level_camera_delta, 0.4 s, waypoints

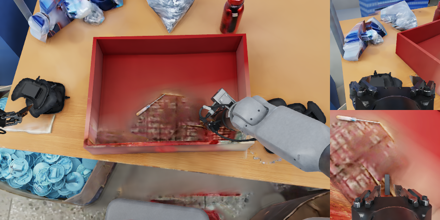R 145 1095 339, -26 94 23, 66 0 75, 28. L -438 947 366, 41 58 71, 87 0 -50, 88. Camera 1135, 0 94 33, 100 0 0

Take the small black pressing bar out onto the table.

R497511503500500499472 L501499501500500500500
